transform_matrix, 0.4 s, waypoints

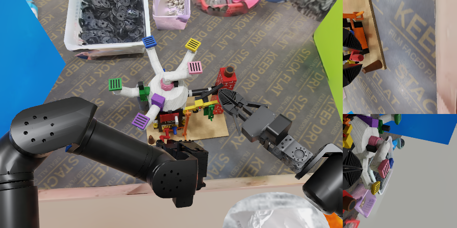R 484 -137 270, 75 66 -8, 65 -71 27, 0. L 407 22 87, 52 33 -79, -14 94 31, 21. Camera 146 3 873, 42 0 -91, 0 -100 0
right matrix: -0.114 0.651 0.750 0.484 0.254 -0.711 0.656 -0.137 0.960 0.266 -0.085 0.270; gripper: 0.000
left matrix: -0.842 -0.136 0.523 0.407 0.053 0.943 0.330 0.022 -0.537 0.305 -0.786 0.087; gripper: 0.021

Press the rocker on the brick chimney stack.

right matrix: -0.114 0.651 0.751 0.484 0.254 -0.711 0.655 -0.137 0.960 0.265 -0.084 0.270
left matrix: -0.841 -0.137 0.523 0.395 0.051 0.943 0.329 0.014 -0.538 0.304 -0.786 0.105; gripper: 0.022
